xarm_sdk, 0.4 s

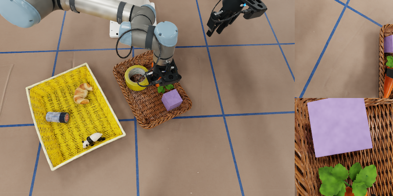R 435 111 39, 0 1 -100, 24 -97 -1, 54. L 335 322 238, 10 -21 -97, 42 -87 24, 56. Camera 872 2 803, -42 5 -90, 7 100 3
right.set_servo_cartesian([434.8, 110.8, 39.4, -179.6, -0.1, 13.6])
right.set_gripper_position(520)
left.set_servo_cartesian([334.6, 322.4, 238.5, 166.4, 0.3, 25.9])
left.set_gripper_position(537)

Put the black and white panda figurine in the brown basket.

right.set_servo_cartesian([446.1, 94.4, 100.8, -180.0, 0.0, 6.3])
right.set_gripper_position(525)
left.set_servo_cartesian([334.6, 322.7, 238.5, 166.4, 0.3, 25.9])
left.set_gripper_position(535)
